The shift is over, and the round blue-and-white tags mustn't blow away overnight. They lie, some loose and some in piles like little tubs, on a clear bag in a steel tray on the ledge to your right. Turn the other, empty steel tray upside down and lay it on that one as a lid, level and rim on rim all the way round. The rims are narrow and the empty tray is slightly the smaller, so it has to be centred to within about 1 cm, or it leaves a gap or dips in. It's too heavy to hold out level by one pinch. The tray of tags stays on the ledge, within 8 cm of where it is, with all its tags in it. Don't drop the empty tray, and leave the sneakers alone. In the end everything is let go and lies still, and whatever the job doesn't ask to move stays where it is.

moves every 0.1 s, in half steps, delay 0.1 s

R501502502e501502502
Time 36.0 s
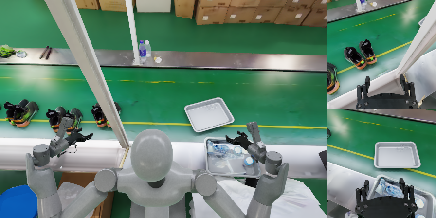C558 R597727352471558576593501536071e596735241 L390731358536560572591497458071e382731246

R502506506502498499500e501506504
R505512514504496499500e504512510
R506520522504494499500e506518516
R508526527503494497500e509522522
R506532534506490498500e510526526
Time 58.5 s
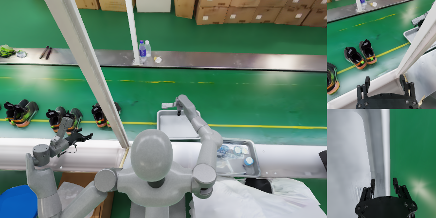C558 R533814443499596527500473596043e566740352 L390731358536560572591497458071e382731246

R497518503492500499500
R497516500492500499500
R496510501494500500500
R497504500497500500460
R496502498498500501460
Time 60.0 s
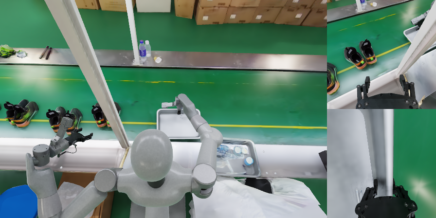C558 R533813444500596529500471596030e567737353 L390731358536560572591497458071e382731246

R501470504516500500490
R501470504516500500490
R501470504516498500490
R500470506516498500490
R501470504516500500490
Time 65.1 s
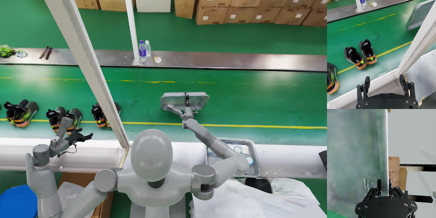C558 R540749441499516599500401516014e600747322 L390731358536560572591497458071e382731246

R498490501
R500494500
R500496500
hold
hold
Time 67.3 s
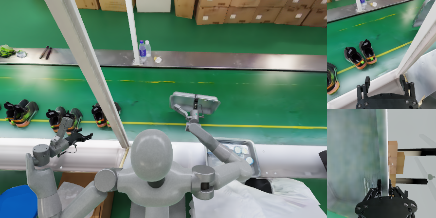C558 R558745433519513597503401513014e603748314 L390731358536560572591497458071e382731246

R526508488497504500490
R529502488
R528500489500504500490e504508478
R526502488500504500490e500514479
R526506488498504501490
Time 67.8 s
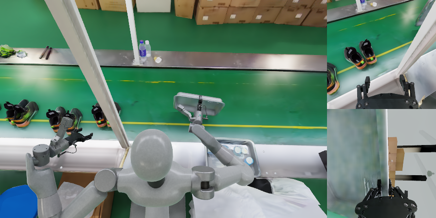C558 R565745430522512597503401512014e605749309 L390731358536560572591497458071e382731246

R526506488497504500490
R528502486
R526500488500504500490e501508477
R526500488e498512480
R525504486498504501490
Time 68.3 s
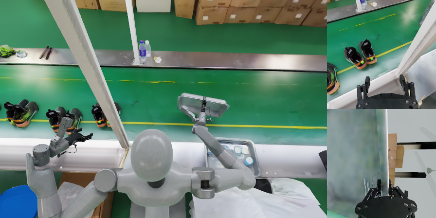C558 R572744427525512596503401512014e606749304 L390731358536560572591497458071e382731246

R526506485497506500490
R526502488
R526502488498504501490e500506476
R528500486e499510474
R526504485
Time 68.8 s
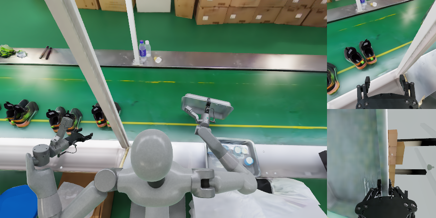C558 R579743424529513595503401512014e608749299 L390731358536560572591497458071e382731246

R524506485498504501490
R526502485
R524500485
R526500485e499506472
R524502485499502498490e495510473
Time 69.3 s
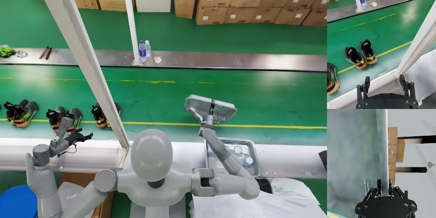C558 R585743421531513594504401512014e609748292 L390731358536560572591497458071e382731246

R525504483
R522504483
R524502482
R524502482
R524502482e495506470
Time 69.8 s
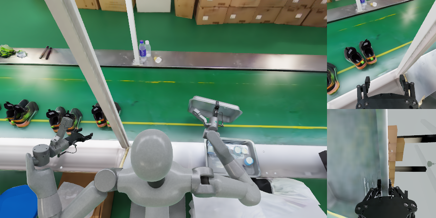C558 R591742417532513594504401512014e609748285 L390731358536560572591497458071e382731246

R524502482e492508470
R524504482
R523504480
R521500479
R521502479
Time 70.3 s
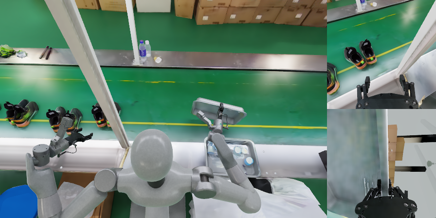C558 R597741412532512594504401512014e608749277 L390731358536560572591497458071e382731246

R520504480
R520504480
R520502480
R520502477498498501490
R520504477
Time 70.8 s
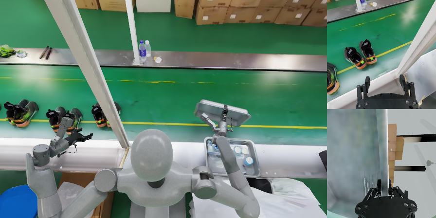C558 R602740407531512594503401512014e605750270 L390731358536560572591497458071e382731246

R520504477
R518504479498498501490
R517502477
R520502474
R517502477498498501490
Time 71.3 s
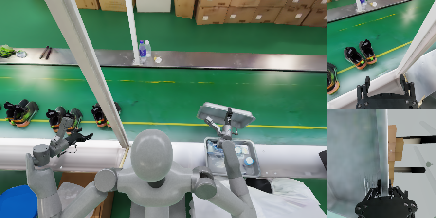C558 R607739402530512595503401511014e601752263 L390731358536560572591497458071e382731246

R516504478
R519504476498498501490
R516502476500496503490
R516502476
R517502474498498501490
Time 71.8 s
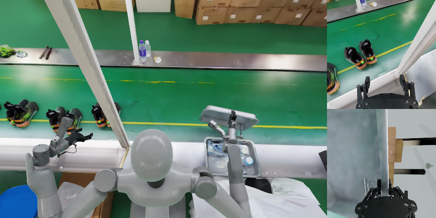C558 R611738396527512596503401511014e596754255 L390731358536560572591497458071e382731246

R516500476
R516502476498496501490
R513502475e476510481
R519504473498498501490e476510481
R517502474500496503490
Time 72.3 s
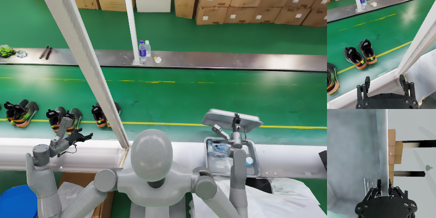C558 R615737390524511596502401511014e591755249 L390731358536560572591497458071e382731246

R517502474
R517502477498498501490
R511504485
R509504486498498501490
R508504485498496504490
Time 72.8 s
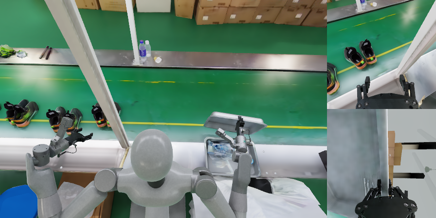C558 R618736385521511597501401511014e587756246 L390731358536560572591497458071e382731246

R511504482498496504490
R510504484
R509504486
R506504489498498501490
R506504489
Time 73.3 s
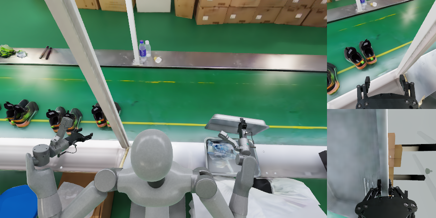C558 R620736381519511598501401511014e585755244 L390731358536560572591497458071e382731246

R506506492500498503490
R503506492
R503502492
R503502492500498503490
R503504495
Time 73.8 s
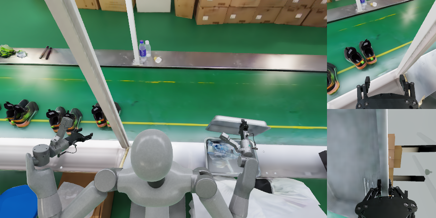C558 R621736379517511598501401511014e584755242 L390731358536560572591497458071e382731246

R505504493
R503502495500498503490
R503504495
R503504495
R502504493498498501490
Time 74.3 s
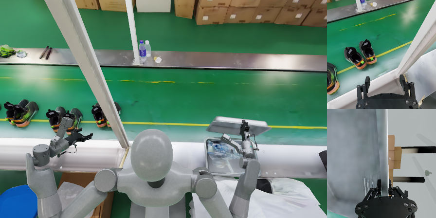C558 R622735377516511598501401511014e583755242 L390731358536560572591497458071e382731246

R500504494
R503504495e497506503
R503504495498498504490e497506503
R503502495
R503502495
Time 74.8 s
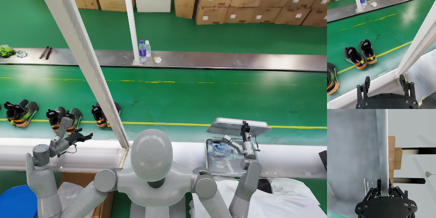C558 R623735376515512598500401512014e583756242 L390731358536560572591497458071e382731246

R502502496
R502504496
R500506497
R500506500
hold
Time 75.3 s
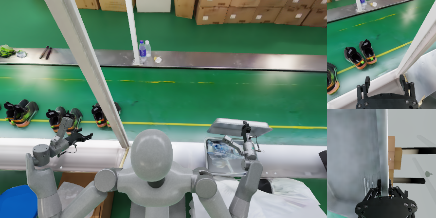C558 R623735375515511598501401512014e582756241 L390731358536560572591497458071e382731246

hold
hold
hold
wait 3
R500506500503496500490
R500512497504494499490
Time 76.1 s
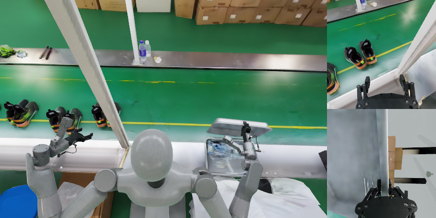C558 R623736375514512598501401512014e582756241 L390731358536560572591497458071e382731246

R501518492507494499490
R502522487510494499490
R502522487510494499490
R501514480510496502490
R499508474511500501490
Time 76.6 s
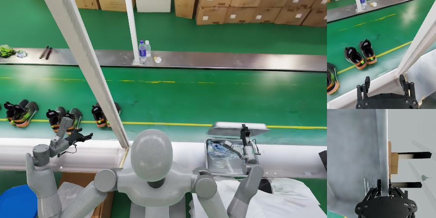C558 R623741373508505600500400505014e578758240 L390731358536560572591497458071e382731246

R500506473510500499490
R497506473510500499490
R499504472511500501490
R499506472511500501490
R498504480508502501490
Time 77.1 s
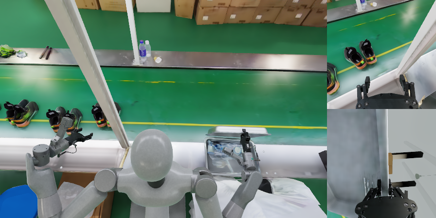C558 R622742366507496600499400496014e570760238 L390731358536560572591497458071e382731246

R499502487
R497502484504500499514
R494502476504498499507
R500508470
R500510470503502500500e470508497
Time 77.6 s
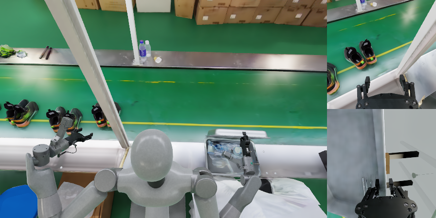C558 R622744361507492599499400492023e564762236 L390731358536560572591497458071e382731246

R502510472e470510500
R502510472
R500512473503500500500
R500514473
R500514473
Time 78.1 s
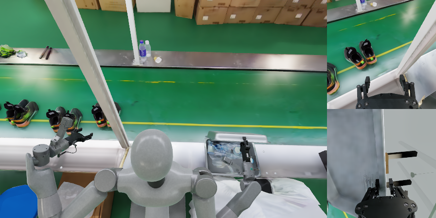C558 R621747354507490599499401490023e558763235 L390731358536560572591497458071e382731246

R502516472
R500516473502502499500
R502516475
R502518475e491480481
R502518475e496474477
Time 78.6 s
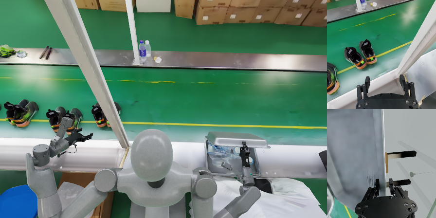C558 R621750348507488599499401489023e553762234 L390731358536560572591497458071e382731246

R497524476498500501500
R497524476
R499522477e495482486
R500522479e501474480
R499526477
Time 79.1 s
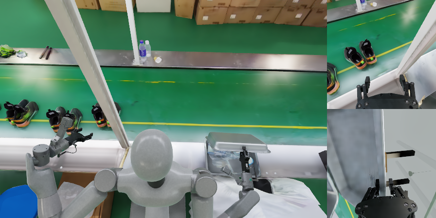C558 R621755342508487599499401487022e552758230 L390731358536560572591497458071e382731246

R497526479
R497524479e501478486
R498524480e507470481
R498530480
R498528480
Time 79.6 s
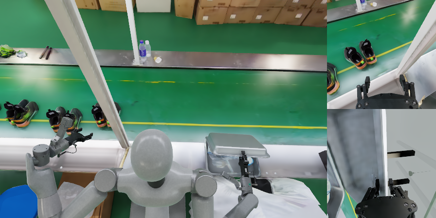C558 R620760337508488599498401488022e552753227 L390731358536560572591497458071e382731246

R498526480e507476486
R500526482e514468482
R497532481
R497530481496500501500
R497528481e509476489
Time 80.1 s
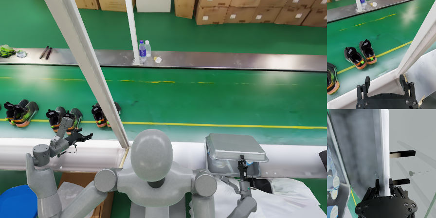C558 R620766333507488599498401488022e553749225 L390731358536560572591497458071e382731246

R498528483496500501500e514468485
R497532481491498502500
R498530483493500501500
R498528483493500501500
R498530483491500502500e511476491
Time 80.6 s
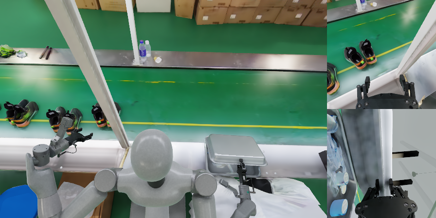C558 R620772329507492599499400492022e554746223 L390731358536560572591497458071e382731246

R498530483491500502500e512472489
R497530481490500501500
R497530481490500501500
R498532483489500502500
R498524486491502502500
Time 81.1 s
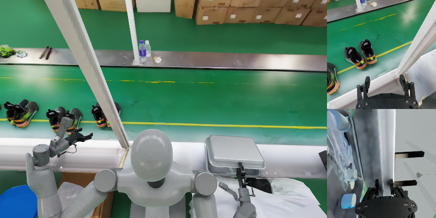C558 R619778325507498600499400498024e556742222 L390731358536560572591497458071e382731246

R498524489490500501514
R497526487489500502500e503484495
R498524489489500502496
R498522489490500501490
R498516491493500501493
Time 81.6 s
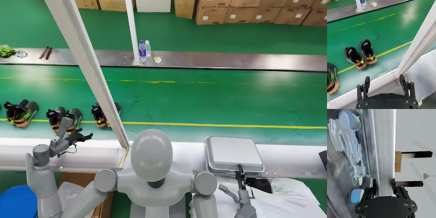C558 R619782323508506600500400506033e556739221 L390731358536560572591497458071e382731246

R498520491493500501495
R496524490490500501495
R496526490490500501495
R496524490490500501504
R498522491490500501500
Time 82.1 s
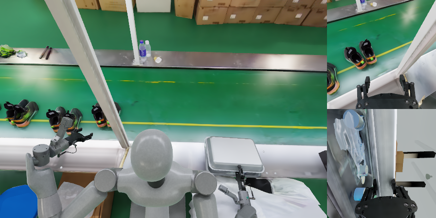C558 R619784321508509599501400509033e556738220 L390731358536560572591497458071e382731246

R496522493490500501500
R496520493493500501500
R496520493493500501500
R496520493493500501500
R496520493493500501490
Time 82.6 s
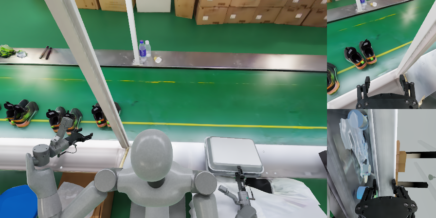C558 R619786321508512599501401512034e556737220 L390731358536560572591497458071e382731246

R496520493493500501504
R498520491491498502500
R498522491491498502500
R496516493494500500500e490508501
R496518493493500501500e487508501
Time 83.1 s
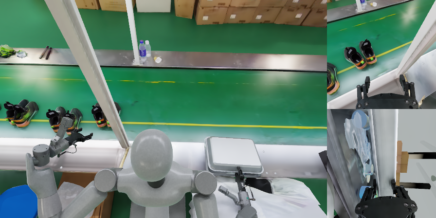C558 R619788320507516599501401516032e556737220 L390731358536560572591497458071e382731246

R499508496
R500506497
R499508496497500500500
R499508496
R499508496
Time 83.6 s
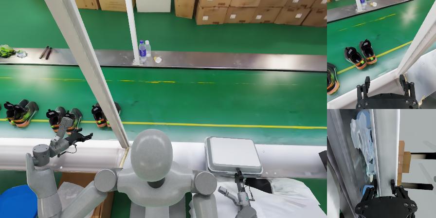C558 R619790319507517598501402517029e555738220 L390731358536560572591497458071e382731246

R499506496
R497506497
R497504497
R499504498
R499504498
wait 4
R500506497497500500500
R500512497494500500500
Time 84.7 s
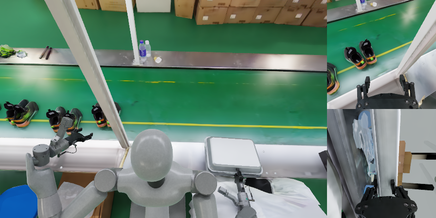C558 R619791319507519598501402519029e555738220 L390731358536560572591497458071e382731246

R500512497
R500508500497500500500
R500512497496500501500
R499516493493500501500
R499514490492500499500
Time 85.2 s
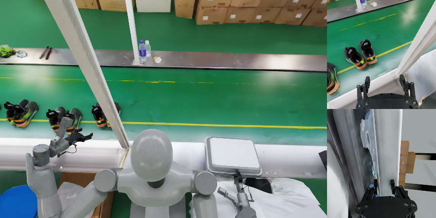C558 R619795318507523597502403523029e555737220 L390731358536560572591497458071e382731246

R501510489493500501500
R501504492483500502500
R500500494470500502500
R500496494467498499500e495468491
R498496494469498501500e492480494
